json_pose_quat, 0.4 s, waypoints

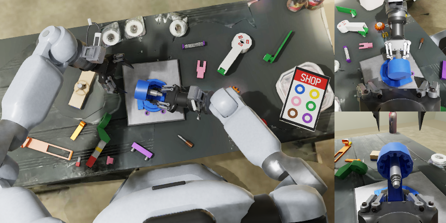R 417 13 53, 35 79 -50, 91 -41 0, 30. L 451 63 173, -23 -53 -82, -92 40 0, 81. Camera 118 1 1500, 16 -3 -99, -18 -98 0
{"right": {"position": [0.417, 0.013, 0.053], "rotation": [0.273, -0.727, -0.470, -0.419], "gripper": 0.030}, "left": {"position": [0.451, 0.063, 0.173], "rotation": [0.255, 0.522, -0.797, 0.165], "gripper": 0.081}}

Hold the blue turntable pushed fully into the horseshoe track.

{"right": {"position": [0.430, 0.012, 0.054], "rotation": [0.273, -0.728, -0.473, -0.414], "gripper": 0.000}, "left": {"gripper": 0.080}}
